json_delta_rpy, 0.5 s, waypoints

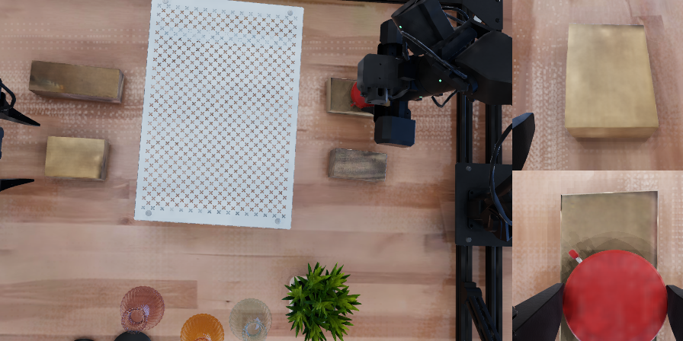R 186 -246 47, 1 35 -94, 100 -5 0, 51. L 67 277 74, -3 -69 -72, -100 5 -1, 79. Camera -4 1 846, 7 -8 -99, 3 -100 8

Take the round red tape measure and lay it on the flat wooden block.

{"right": {"position": {"x": 0.4, "y": 0.3, "z": 0.7}, "rotation": {"roll": 0.0, "pitch": 0.0, "yaw": 0.1}, "grip": 1.00}, "left": {"position": {"x": -0.1, "y": -0.2, "z": 0.2}, "rotation": {"roll": -0.1, "pitch": 0.0, "yaw": 0.0}, "grip": 1.00}}
